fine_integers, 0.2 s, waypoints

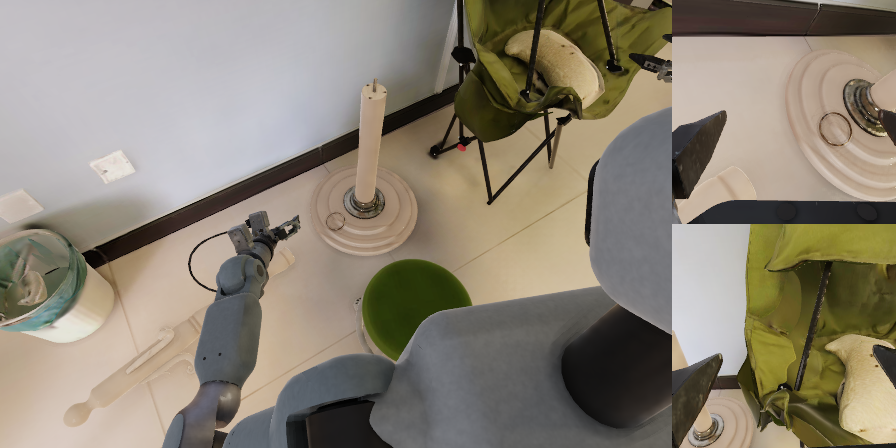R 541 -442 693, 89 38 -23, 40 -92 1, 101. L 574 292 197, 78 -31 -54, -7 -90 42, 101. Camera -21 238 1147, 51 -8 -86, -16 -99 0
54127,-44233,69344,-22422,-4744,-17782,10140,57386,29228,19731,24329,1742,11968,10140

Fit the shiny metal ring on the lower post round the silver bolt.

54127,-44233,69344,-22422,-4744,-17782,10140,58297,23308,15519,25048,614,11378,10140
